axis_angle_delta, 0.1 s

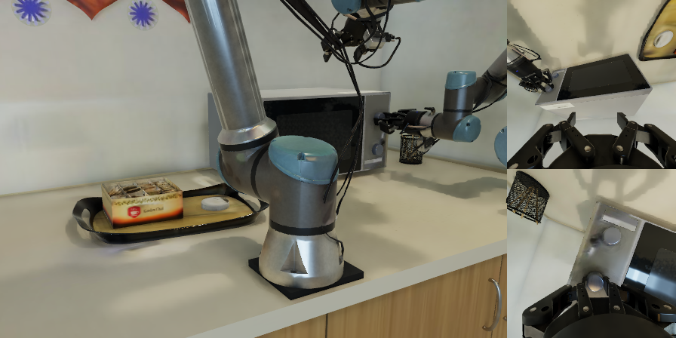R 467 -244 195, 100 6 0, -6 93 -35, 39. L 370 22 381, 75 -15 -64, 20 98 1, 87. Camera -603 833 372, 85 -47 -23, -49 -87 0

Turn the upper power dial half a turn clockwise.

right rotation: 0.13 0.10 0.99 0.1; gripper: 5.6
left position: 0.0 0.0 0.0; rotation: 0.97 0.17 -0.18 0.1; gripper: 8.7
